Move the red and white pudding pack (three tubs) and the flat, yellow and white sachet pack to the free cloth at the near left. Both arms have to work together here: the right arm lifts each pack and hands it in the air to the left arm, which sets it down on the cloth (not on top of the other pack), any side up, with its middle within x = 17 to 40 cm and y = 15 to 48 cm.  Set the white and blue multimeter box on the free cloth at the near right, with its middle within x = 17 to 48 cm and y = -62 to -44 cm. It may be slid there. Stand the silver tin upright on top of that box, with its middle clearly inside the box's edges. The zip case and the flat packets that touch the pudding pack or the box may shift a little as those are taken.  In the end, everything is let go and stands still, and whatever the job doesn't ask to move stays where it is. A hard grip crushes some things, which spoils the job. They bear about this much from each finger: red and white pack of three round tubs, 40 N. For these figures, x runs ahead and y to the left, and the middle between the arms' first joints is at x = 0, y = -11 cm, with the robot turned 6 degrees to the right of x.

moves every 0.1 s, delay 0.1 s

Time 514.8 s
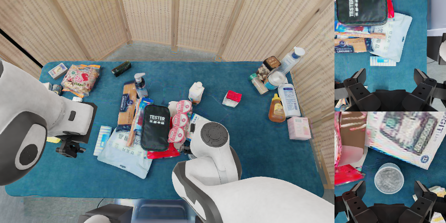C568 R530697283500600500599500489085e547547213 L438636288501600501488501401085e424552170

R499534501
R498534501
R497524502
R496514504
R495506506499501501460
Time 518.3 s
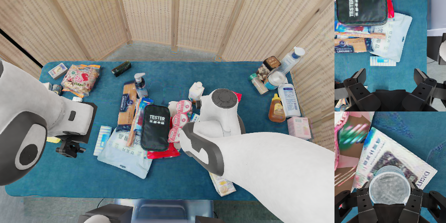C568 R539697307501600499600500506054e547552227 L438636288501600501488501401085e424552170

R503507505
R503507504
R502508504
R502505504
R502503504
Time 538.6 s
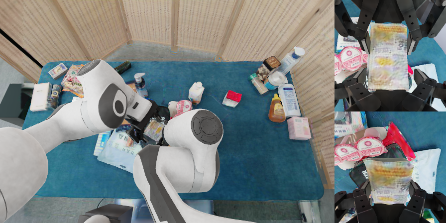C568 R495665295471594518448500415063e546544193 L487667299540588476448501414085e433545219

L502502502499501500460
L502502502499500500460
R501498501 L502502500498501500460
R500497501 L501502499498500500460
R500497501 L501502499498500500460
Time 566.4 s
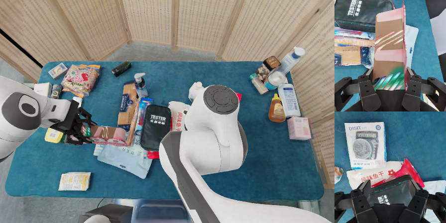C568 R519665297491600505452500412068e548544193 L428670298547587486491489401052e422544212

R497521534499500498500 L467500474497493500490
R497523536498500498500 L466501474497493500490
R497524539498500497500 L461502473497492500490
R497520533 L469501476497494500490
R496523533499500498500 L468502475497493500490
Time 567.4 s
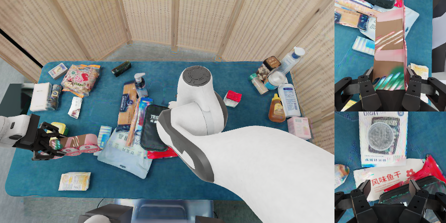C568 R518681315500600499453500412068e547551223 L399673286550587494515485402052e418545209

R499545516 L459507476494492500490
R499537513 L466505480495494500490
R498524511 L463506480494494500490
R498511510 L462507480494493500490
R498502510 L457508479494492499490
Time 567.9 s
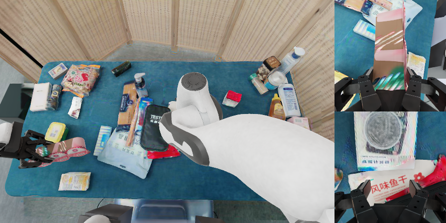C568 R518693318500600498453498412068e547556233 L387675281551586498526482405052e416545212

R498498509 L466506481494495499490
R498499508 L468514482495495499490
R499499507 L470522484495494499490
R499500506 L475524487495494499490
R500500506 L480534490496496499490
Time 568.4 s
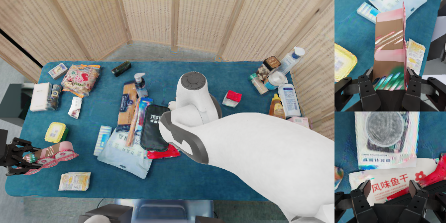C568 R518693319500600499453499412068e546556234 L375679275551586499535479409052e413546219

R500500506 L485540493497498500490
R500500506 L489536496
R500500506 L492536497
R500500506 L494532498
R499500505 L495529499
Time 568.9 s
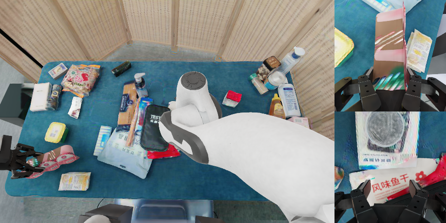C568 R518693319500600499453499412068e546556234 L371691273552585499537476410052e410550231

R499501503 L496525499
R499502502 L496521499
R499502501 L496517499
R500502501 L496514499
L496513499
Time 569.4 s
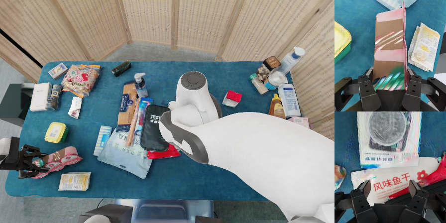C568 R518693320500600500453500412068e546556234 L371699273552585499537476410052e408554239

L496512498
L497512498
L497510498
L497507498
L496506498
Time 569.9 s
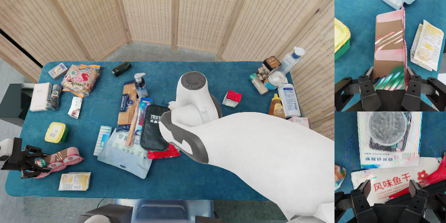C568 R518693320500600500453500412068e546556234 L371702273552585499537476410052e407556242

L496506498
L496506498
L497506498
L497505497
L497505497
L497505497
L497505497
L497505497
L497505497
L497505497
R499509500 L497505497499500501525
R499519500500499500500 L497505497499500501525
R499530500 L497505497499500501525
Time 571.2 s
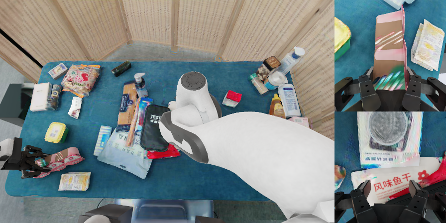C568 R518693320500600500453500412068e546557234 L371702274552585499537476410052e407556242

R498538499499498500500 L499503498499500500518
R502536498 L494489500500501500509
R505529497 L487476502
R509517497500498501500 L483462501
R512507496 L483450499
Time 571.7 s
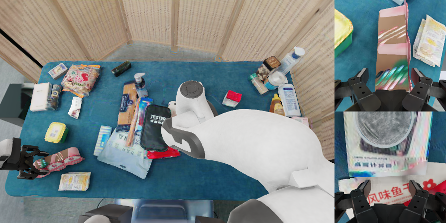C568 R518706319500600499454499411068e546562241 L367702274550586499537477410076e406556242

R514501494 L485441497
R512498493501497500500 L493450496499498497500
R517497489501496500500 L500449495498498497500
R521497484500494501500 L505448493497498497500
R526496480500494501500 L508443493497499498500
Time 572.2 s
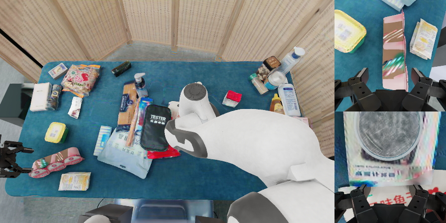C568 R522708318501600500455500411068e546562242 L360688275550587500536479409076e407552234

R523494482500495501500 L508452494497499498500
R530493478500495501500 L509464493498498498500
R535492475500494501500 L510478492497498498500
R543493471500494501500 L510487490496499498500
R547493469500494501500 L510491489496499498500
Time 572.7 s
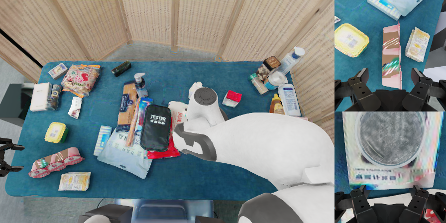C568 R529709315500600500459500409068e549561241 L360677276550587501537480409076e409549226

R549492469500495501500 L510492490496499498500
R548492469500496500500 L510492490496499498500
R548492469500496500500 L510492490496499498500
R547492470501496501500 L510492490496499498500
R547492471501496501500 L510492490496499498500
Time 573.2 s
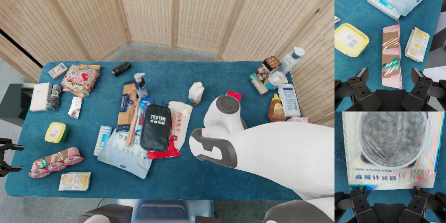C568 R547710307501600499463499407068e556558237 L360677276550587501537480409076e410549226

R547492471501497501500 L509492492497499498500
R547492472 L508493495
R546492473 L505495497
R539492475500498501500 L503497498
R533493477 L502499498
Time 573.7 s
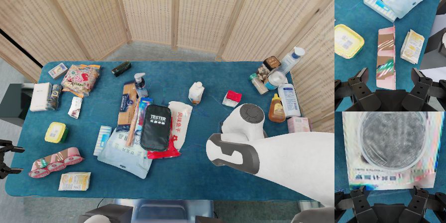C568 R562709301501600500465500406068e561556233 L362676274551586499537476410076e410548224

R520493482 L502499499
R510493486 L502499499
R498481491 L502499499
R490469494 L502499499
R489456495 L501499499
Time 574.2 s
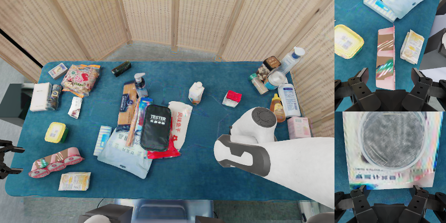C568 R570708298500600500466500406068e563555230 L362675273551586499537476410076e410548223

R490447494
R493445492
R497455490
R499462488
R499469488
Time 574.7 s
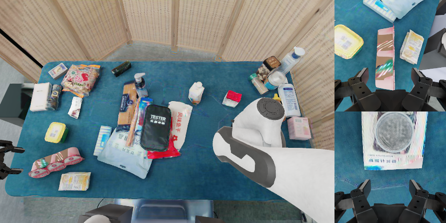C568 R567693300500600501466501406068e558549218 L362675273551586499537476410076e410548223

R499474488
R498477489
R498480489
R497483490
R497485490
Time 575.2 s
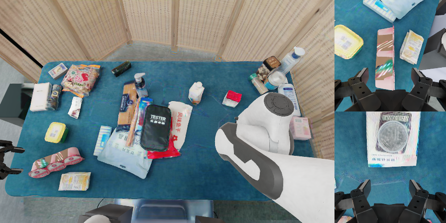C568 R568684299501600501466501406068e555546211 L362675273551586499537476410076e410548223

R497486491
R497487491
R497487491
R497490492
R497492492
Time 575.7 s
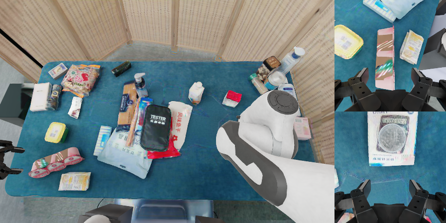C568 R568681299501600501466501406068e554545207 L362675273551586499537476410076e410548223

R497495492
R496496492
R496497492
R496497492
R497497492
R497497492
R498497494
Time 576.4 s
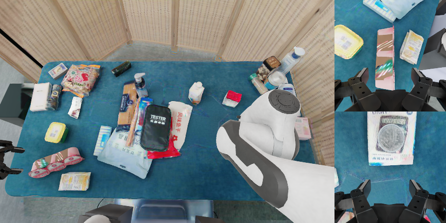C568 R567680298501600501466501406068e554545206 L362675273551586499537476410076e410548223

R498497494
R498498494
R499498494
R499498494
R499498494
R499498494
R499498494
R499498495
R500498497
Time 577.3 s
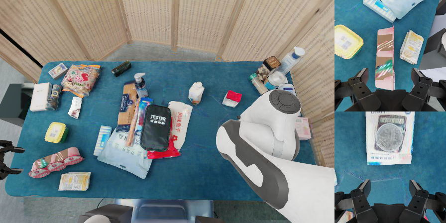C568 R567679298500600500466500406068e553545206 L362675273551586499537476410076e410548223

hold
hold
hold
hold
hold
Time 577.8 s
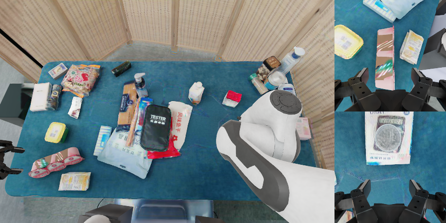C568 R567679297500600500466500406068e553545205 L362675273551586499537476410076e410548223

hold
hold
hold
hold
hold
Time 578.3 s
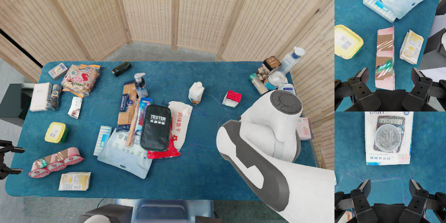C568 R567679297500600500466500406068e553545205 L362675273551586499537476410076e410548223

hold
hold
hold
hold
hold
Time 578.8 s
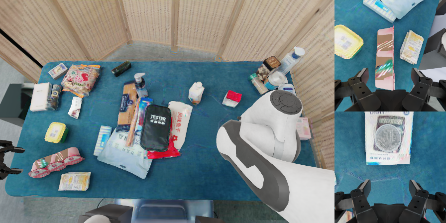C568 R567679297500600500466500406068e553545205 L362675273551586499537476410076e410548223

done
